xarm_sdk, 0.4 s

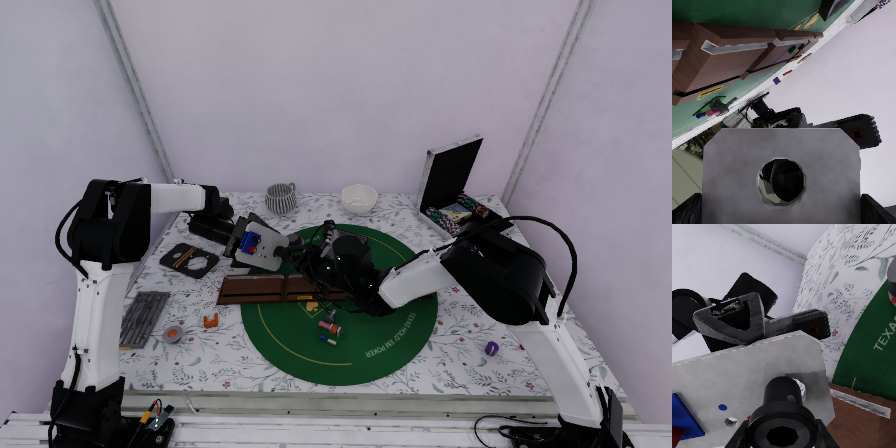R 350 122 114, 52 85 -13, 28 -31 -91, 37. L 370 177 115, -23 -94 -25, 72 -33 61, 89. Camera -167 -1 655, 76 2 -65, 2 -100 0
right.set_servo_cartesian([350.1, 122.2, 114.3, -98.0, -23.1, -28.2])
right.set_gripper_position(335)
left.set_servo_cartesian([370.3, 176.7, 114.9, 112.2, 49.1, 3.7])
left.set_gripper_position(801)

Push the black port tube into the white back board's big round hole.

right.set_servo_cartesian([346.3, 119.4, 111.0, -98.2, -23.0, -28.1])
right.set_gripper_position(273)
left.set_servo_cartesian([370.4, 176.6, 115.2, 112.1, 49.1, 3.6])
left.set_gripper_position(693)
